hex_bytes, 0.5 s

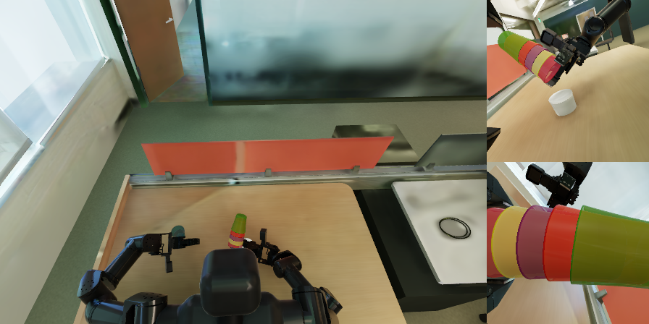R -46 1262 484, -96 10 27, 28 61 74, 76. L -217 1206 482, 92 34 21, -39 87 30, 107. Camera 1415, 0 77 64, 100 -1 0

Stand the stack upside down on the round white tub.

82C98C6FE57C8F64796948027FF7FF7FD7FF801011
